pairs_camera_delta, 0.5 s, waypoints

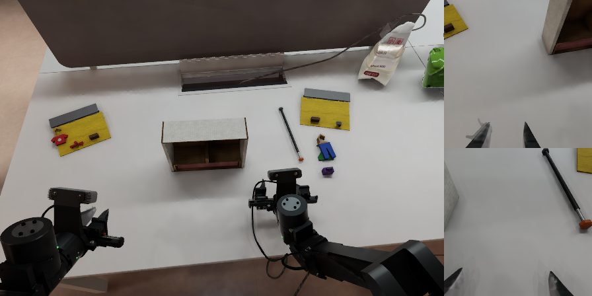R 148 93 776, -7 -54 84, 100 -4 5, 67. L -256 135 591, 12 -36 93, 99 12 -8, 25. Camera 748, 0 -51 -86

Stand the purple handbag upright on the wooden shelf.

R: position x=+163 y=-6 z=-7 rotation rx=+6.4 ry=+0.2 rz=-1.5 grip=-12 | L: position x=+0 y=+0 z=+0 rotation rx=-0.1 ry=+0.0 rz=+0.0 grip=+1
